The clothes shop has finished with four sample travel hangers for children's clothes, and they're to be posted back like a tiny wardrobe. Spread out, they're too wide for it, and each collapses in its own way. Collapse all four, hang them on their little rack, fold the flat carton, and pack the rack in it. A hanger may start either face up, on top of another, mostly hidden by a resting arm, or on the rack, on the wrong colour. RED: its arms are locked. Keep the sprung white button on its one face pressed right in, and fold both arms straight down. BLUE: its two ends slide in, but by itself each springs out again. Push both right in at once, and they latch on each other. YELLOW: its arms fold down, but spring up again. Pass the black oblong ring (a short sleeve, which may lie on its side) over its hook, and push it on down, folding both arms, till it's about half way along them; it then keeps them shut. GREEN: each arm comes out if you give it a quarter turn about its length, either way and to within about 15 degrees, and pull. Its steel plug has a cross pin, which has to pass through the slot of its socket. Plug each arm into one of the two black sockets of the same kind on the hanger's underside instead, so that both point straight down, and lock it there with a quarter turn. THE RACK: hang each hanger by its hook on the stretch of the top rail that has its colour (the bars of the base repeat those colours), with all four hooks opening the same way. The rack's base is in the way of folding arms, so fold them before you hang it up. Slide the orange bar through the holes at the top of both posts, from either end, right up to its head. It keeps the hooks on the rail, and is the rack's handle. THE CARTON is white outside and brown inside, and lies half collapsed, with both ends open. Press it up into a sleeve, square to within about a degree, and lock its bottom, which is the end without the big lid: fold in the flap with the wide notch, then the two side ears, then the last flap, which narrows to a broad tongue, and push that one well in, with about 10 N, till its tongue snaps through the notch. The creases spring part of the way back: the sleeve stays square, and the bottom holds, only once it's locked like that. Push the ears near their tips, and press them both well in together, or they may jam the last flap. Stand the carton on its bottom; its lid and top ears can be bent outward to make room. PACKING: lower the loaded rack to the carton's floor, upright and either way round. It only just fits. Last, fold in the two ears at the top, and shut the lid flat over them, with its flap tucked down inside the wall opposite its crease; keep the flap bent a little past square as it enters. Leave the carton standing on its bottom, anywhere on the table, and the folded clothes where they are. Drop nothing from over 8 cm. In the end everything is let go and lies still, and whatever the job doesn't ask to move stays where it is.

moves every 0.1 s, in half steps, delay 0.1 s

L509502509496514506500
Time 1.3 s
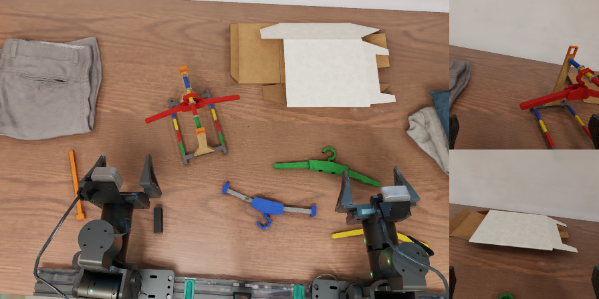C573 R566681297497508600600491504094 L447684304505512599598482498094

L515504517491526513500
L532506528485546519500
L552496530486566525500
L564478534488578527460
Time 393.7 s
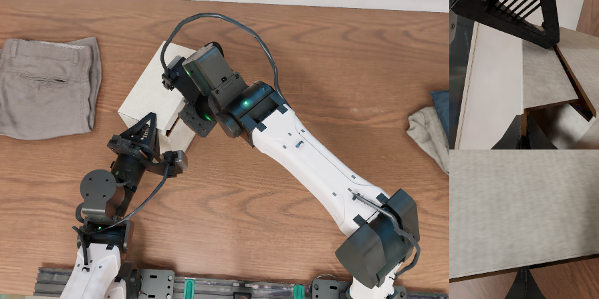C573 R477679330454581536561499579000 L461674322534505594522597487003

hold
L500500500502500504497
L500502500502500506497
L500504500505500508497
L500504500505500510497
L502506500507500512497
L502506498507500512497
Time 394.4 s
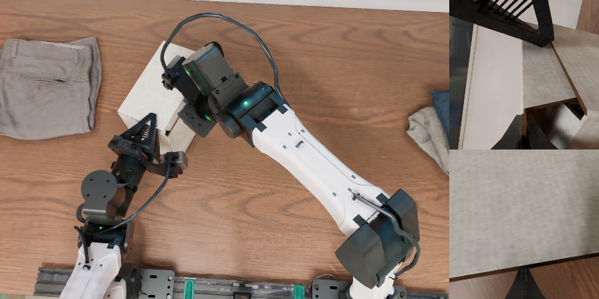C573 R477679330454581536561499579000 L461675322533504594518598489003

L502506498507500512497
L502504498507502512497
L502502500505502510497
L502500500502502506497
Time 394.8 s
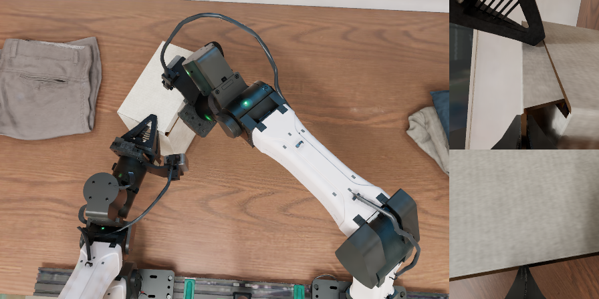C573 R477679330454581536561499579000 L461676322533503594514599492003

hold
hold
hold
hold
hold
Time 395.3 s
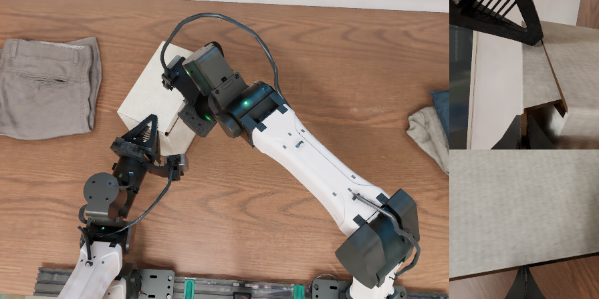C573 R477679330454581536561499579000 L461677322533503594513599492003

hold
hold
hold
L502496500
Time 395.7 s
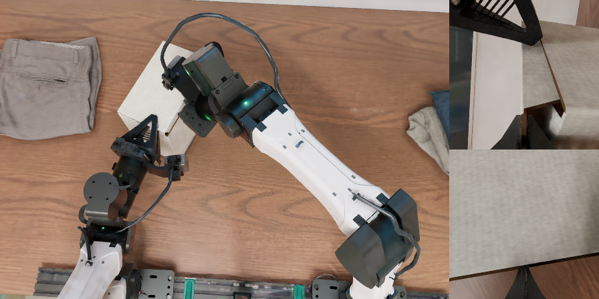C573 R477679330454581536561499579000 L461677322533504594512599492003

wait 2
R506488500
R512476497
R506460502
R500444504
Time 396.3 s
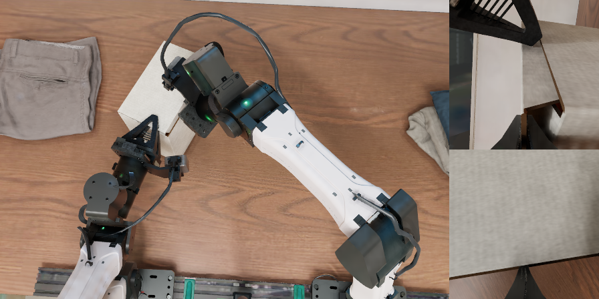C573 R477678329454582535560500580000 L462676322534503594510599493003

R487454517 L498498502
R481480521 L496498502
R483506519 L496498502
R489520513496502494500
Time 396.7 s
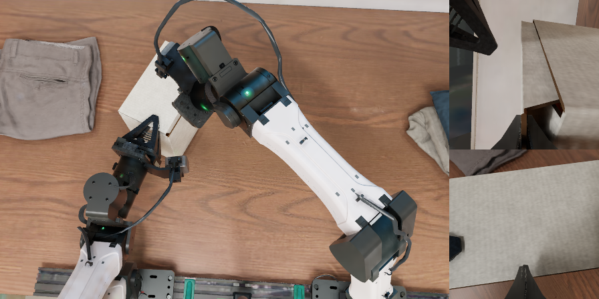C573 R474670331452580536560500580000 L462676322534503594509599493003

R491516511 L496498502
R493512511 L496498500
R498510506 L498498500
R502514502
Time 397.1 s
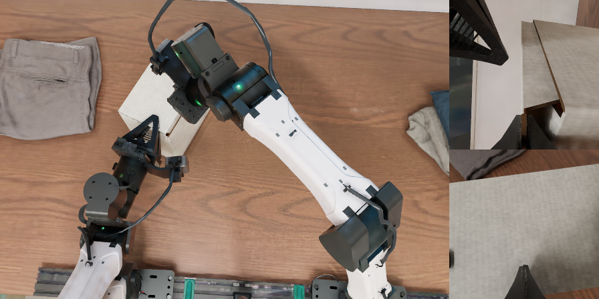C573 R472672334452580536560500580000 L462676322534503594510599493003

R502518500
R502524500
R504526498498504496500
R508528495496504494500
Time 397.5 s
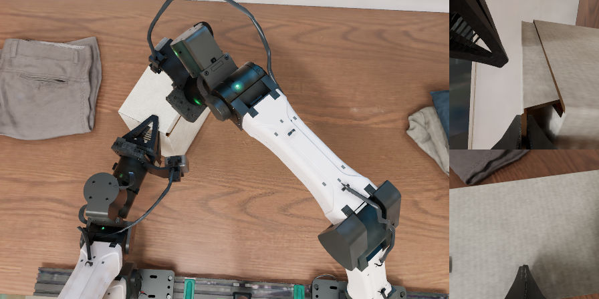C573 R472672335451579537560500580000 L462677322534504594511599492003

R508522495496504494500
R508518495496504494500
R508518495496504494500
R508518495498504494500
R508518495498504494500
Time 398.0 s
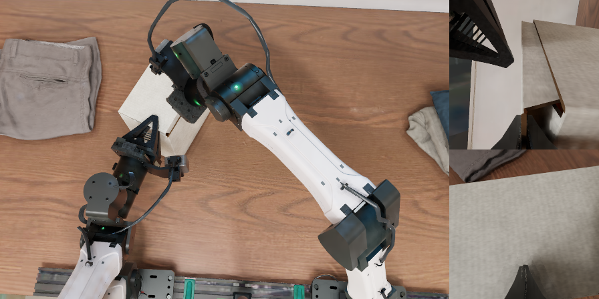C573 R472674334452580536560500580000 L462677322534504594512599492003

R506512498498504496500
R504508498
R504508496
R504506496
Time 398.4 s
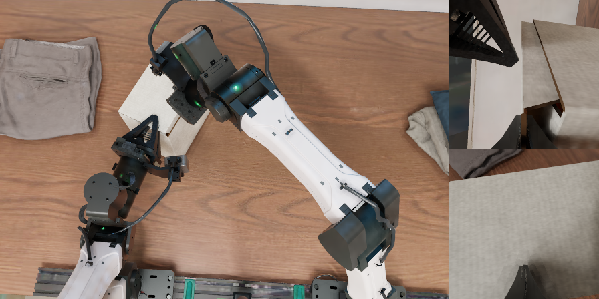C573 R472675334452580536560500580000 L462677322534504594512599492003

R504506496
R504506496
R504506498
R504506496
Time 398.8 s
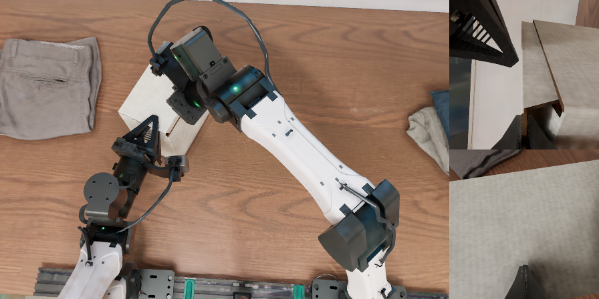C573 R472675334453580536561500579000 L462677322534504594511599492003

R504506498
R502506498
R502506498
R502504498
R500504498
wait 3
R500504500 L498500502500498500514
R500508500 L498500502500498500510
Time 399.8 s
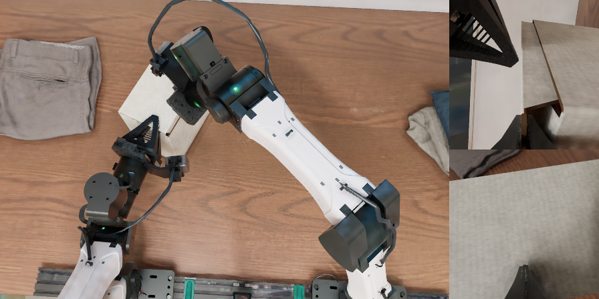C573 R472675334453580536561500579000 L462677322534504594511599492004

R500504500 L489498481500498500507
R500506500 L481502457
R500506500 L474494442500500498540
R500500506 L468482438504498498540
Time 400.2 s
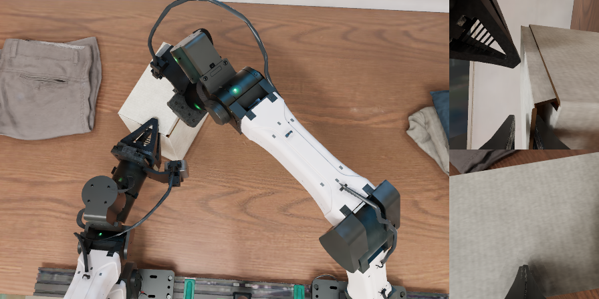C573 R472676333453581535560501580000 L462675318535505593510599491023

R501496510 L475492460502496498526
R499498512 L476478474506494498508
R501504510 L473462480508492499500
R501508510 L471448482510490499500
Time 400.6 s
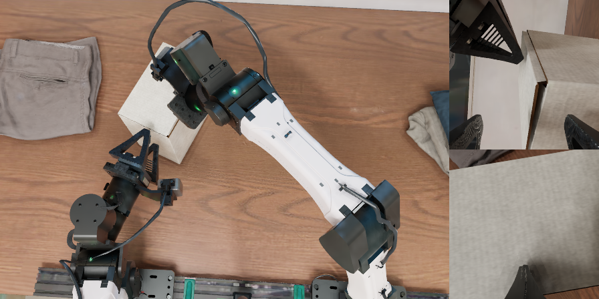C573 R472677332454582534560501580000 L460676310538509592510599487059

R501506510 L473432486516492499500
R501502510 L475426490518492501500
R503508508 L478442496516492501500
R503514508 L482452499514492501500
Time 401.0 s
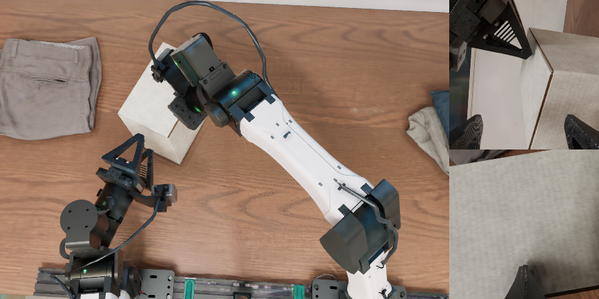C573 R472678333453581535560501580000 L458673307538509592511598486059

R503516508 L482458501514490501500
R503522508 L480458503514488501500
R503528508 L478460504514488501500
R505532508 L478460504514488501500
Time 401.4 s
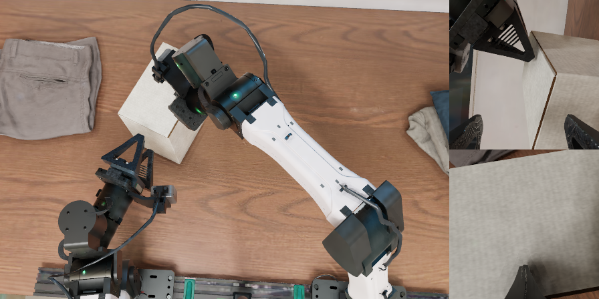C573 R472678333452580536560500580000 L458672307539508592511598486059

R504532506 L480466503512488501500
R504530506 L486476503508492501500
R504530506496500494500 L490488503504494500500
R504530506496500494500 L492494503
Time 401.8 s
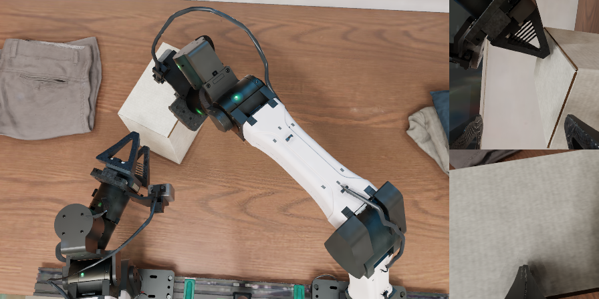C573 R472678333451579537560500580000 L457668307537504593511599491059

R504530506 L496498502
R504530506
R504530506
R504530506
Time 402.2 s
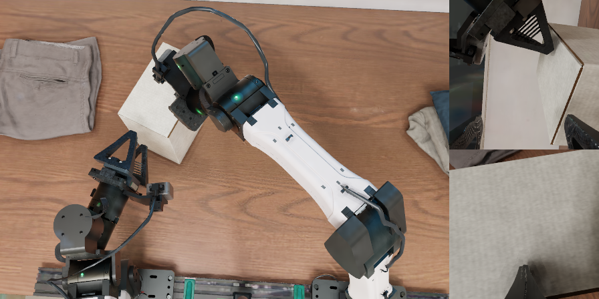C573 R472678333451579537560500580000 L456668307535503594511599492059

R504530506
R504530506
R504530506
R504530506496500496500
R504530506
R504510506496500494500
R504490504496500494500
R510462503
R516438503
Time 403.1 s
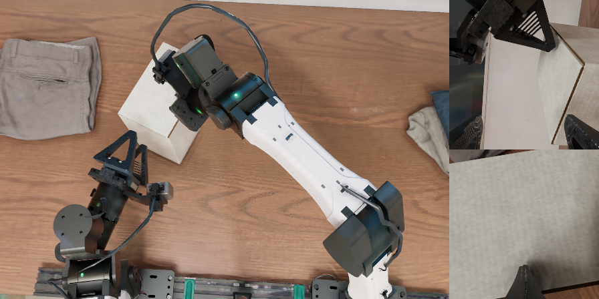C573 R473678331454582534560501580000 L456668307535503594511599492059

R534416494506500506540
R549394487513498511540
R573374477517498513540
R588354466519498515521
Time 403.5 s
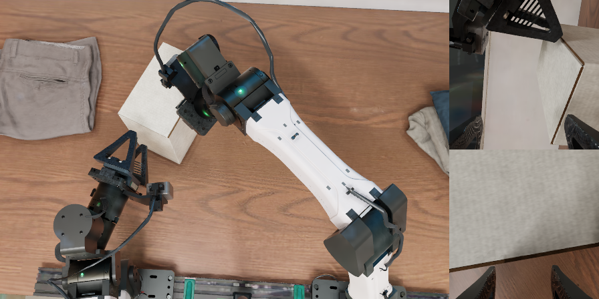C573 R480677327460587529561502579044 L456668307535503594511599492059

R558376476519496517511
R523412488517494515500
R502450498511492511500
R498466500507494510500
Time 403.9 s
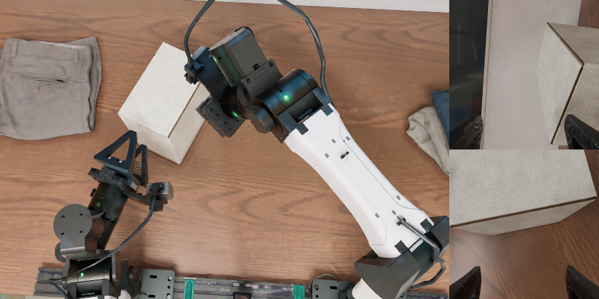C573 R489664324458584534563500578059 L456668307535504594511599492059

R496464500509494509500
R496462502509494509500
R498464502509496509500
R498464502509496509500
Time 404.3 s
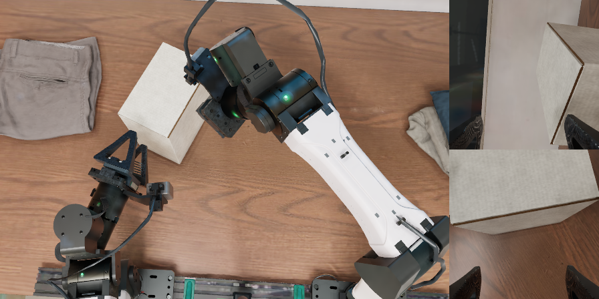C573 R489664323457584533561500579059 L456668307535504594511599492059

R498468502507498508500
R500476500504500506500
R498484502
R498488504
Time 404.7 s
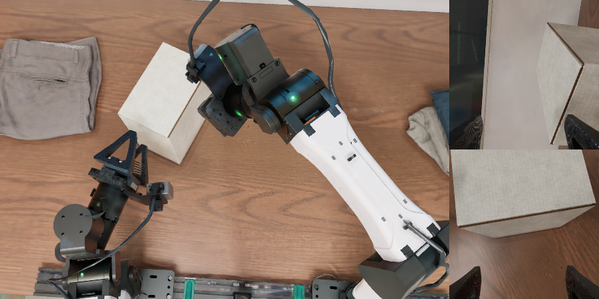C573 R489661323454582534560500580059 L456668307535504594511599492059

R498490504
R500492502
R500498502
hold
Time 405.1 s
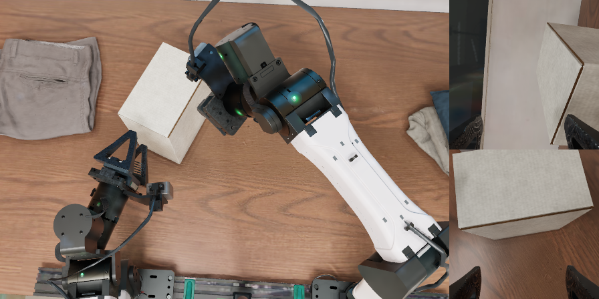C573 R489660324454582535560500580059 L456668307535504594511599492059

hold
hold
hold
hold
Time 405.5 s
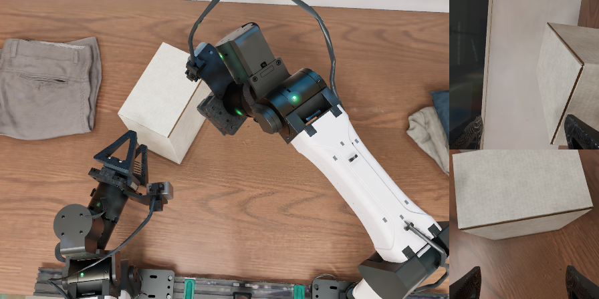C573 R489659324454581535560500580059 L456668307535504594511599492059

hold
hold
hold
hold
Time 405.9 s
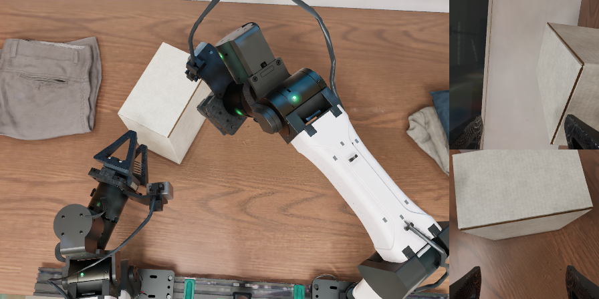C573 R489659324454581535560500580059 L456668307535504594511599492059

hold
hold
hold
hold
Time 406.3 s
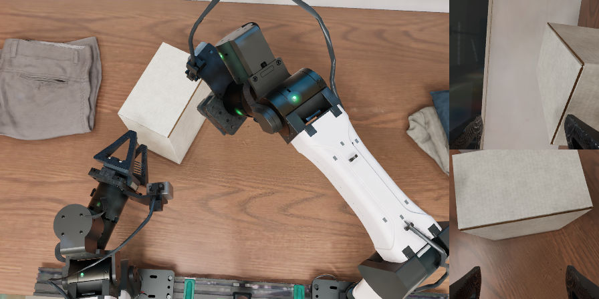C573 R489659324454581535560500580059 L456668307535504594511599492059

done
